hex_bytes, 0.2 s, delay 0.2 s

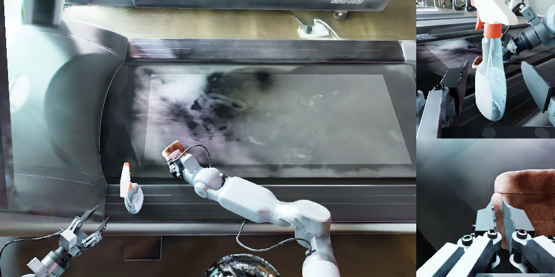R -140 1258 585, -54 62 57, 73 1 69, 9. L -326 1092 314, 59 6 81, 81 0 -59, 54. Camera 1280, 2 88 48, 100 -2 0

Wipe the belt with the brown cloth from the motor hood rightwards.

7699257467C07FC838FFF800800800800800800667
